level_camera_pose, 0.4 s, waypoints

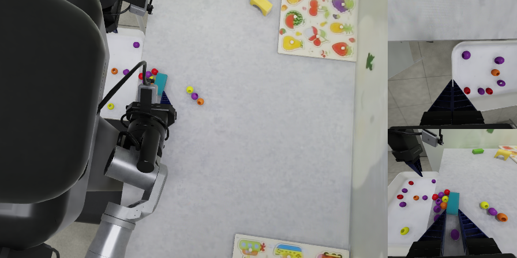R -98 906 259, 5 58 81, 100 0 -7, 30. L -226 949 461, 7 99 -13, -11 -13 -99, 2. Camera 923, 0 98 17, 100 0 0
R475727315505558581600500493030 L443737365507599487489487401002

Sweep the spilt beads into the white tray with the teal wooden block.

R470727319493558581600500508000 L444737365507599487489487401000
